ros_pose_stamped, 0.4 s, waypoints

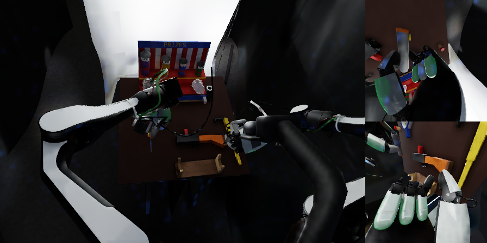R 349 -176 82, 13 10 -99, 45 -89 -3, 17, tips 46 93 67, 47 51 70, 21 76 6, 35 73 -11, 48 72 -25. L 418 75 67, -15 -51 -84, 72 53 -45, 20, tips 31 -93 72, 31 -46 74, 20 -73 13, 36 -71 1, 49 -73 -16. Camera -34 159 800, 52 -20 -83, -16 -98 13
right_pose: {position: {x: 0.3487, y: -0.1756, z: 0.0822}, orientation: {x: -0.970, y: -0.230, z: -0.077, w: 0.034}}
right_gripper: {position: 0.0172}
right_thumb: {thumb_x: 0.0458, thumb_y: 0.0933, thumb_z: 0.0669}
right_index: {index_x: 0.0470, index_y: 0.0513, index_z: 0.0704}
right_middle: {middle_x: 0.0215, middle_y: 0.0760, middle_z: 0.0056}
right_ring: {ring_x: 0.0346, ring_y: 0.0735, ring_z: -0.0106}
right_little: {little_x: 0.0480, little_y: 0.0725, little_z: -0.0250}
left_pose: {position: {x: 0.4180, y: 0.0753, z: 0.0666}, orientation: {x: 0.401, y: 0.872, z: -0.276, w: 0.040}}
left_gripper: {position: 0.0203}
left_thumb: {thumb_x: 0.0314, thumb_y: -0.0933, thumb_z: 0.0717}
left_index: {index_x: 0.0314, index_y: -0.0462, index_z: 0.0742}
left_middle: {middle_x: 0.0199, middle_y: -0.0731, middle_z: 0.0133}
left_ring: {ring_x: 0.0357, ring_y: -0.0715, ring_z: 0.0013}
left_little: {little_x: 0.0489, little_y: -0.0728, little_z: -0.0159}

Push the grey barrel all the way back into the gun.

right_pose: {position: {x: 0.3646, y: -0.1477, z: 0.0739}, orientation: {x: -0.951, y: -0.302, z: -0.063, w: 0.032}}
right_gripper: {position: 0.0234}
right_thumb: {thumb_x: 0.0459, thumb_y: 0.0929, thumb_z: 0.0668}
right_index: {index_x: 0.0470, index_y: 0.0515, index_z: 0.0704}
right_little: {little_x: 0.0481, little_y: 0.0725, little_z: -0.0250}
left_pose: {position: {x: 0.4000, y: 0.0788, z: 0.0482}, orientation: {x: 0.615, y: 0.783, z: -0.089, w: -0.001}}
left_gripper: {position: 0.0000}
left_thumb: {thumb_x: 0.0315, thumb_y: -0.0935, thumb_z: 0.0717}
left_index: {index_x: 0.0314, index_y: -0.0461, index_z: 0.0743}
